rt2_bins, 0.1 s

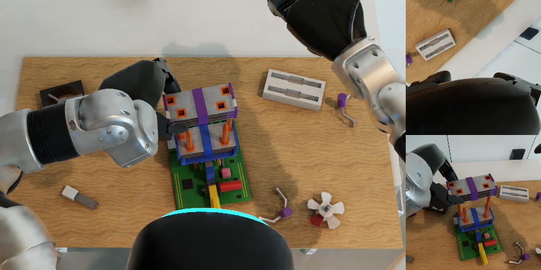R 424 -87 252, 39 25 -89, 46 78 42, 55, tips -32 50 137, -33 114 128, -56 40 57. L 305 68 204, 10 -48 -87, 97 25 -3, 42, tips 4 58 133, 6 109 136, 43 42 57. Camera 0 0 859, 38 4 -92, 9 -100 -1

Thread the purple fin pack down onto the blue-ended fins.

0 128 128 128 128 128 128 88 128 128 128 128 128 128 128 128 128 128 128 126 128 127 128 255 128 128 128 128 128 128 128 128 128
